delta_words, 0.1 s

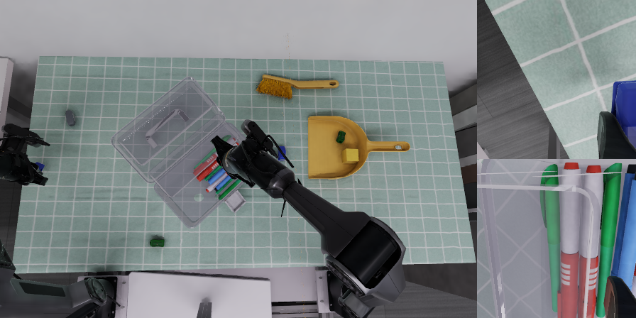R 25 797 161, -14 98 14, 66 20 -72, 19. L -467 825 135, 0 100 1, 92 0 -40, 17. Camera 868, 6 98 21, 100 -6 0

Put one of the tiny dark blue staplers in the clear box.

R right 11 up 19 near 7 tipnear 1 tipright 1 close 1 L right 36 up 24 near 9 ccw 5 tipleft 2 close 17
